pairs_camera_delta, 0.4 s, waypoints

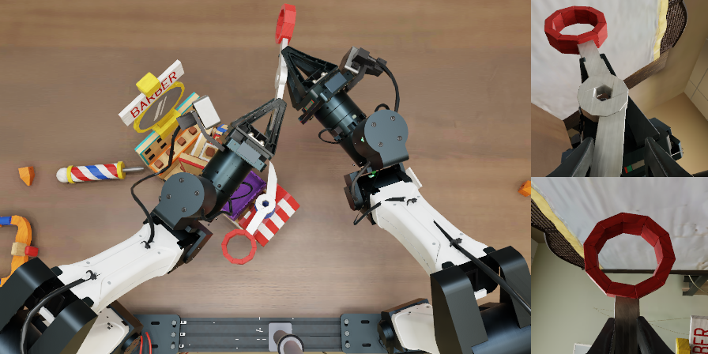R 35 -177 667, -66 -75 1, -23 21 95, 15. L 15 -102 655, 61 -79 -3, 18 18 -97, 32. Camera 896, 1 -29 -96

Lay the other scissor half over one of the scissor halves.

R: position x=+0 y=+0 z=+1 rotation rx=-0.2 ry=+0.0 rz=+0.0 grip=-15 | L: position x=-1 y=+0 z=+1 rotation rx=+0.3 ry=-0.5 rz=+0.1 grip=-32
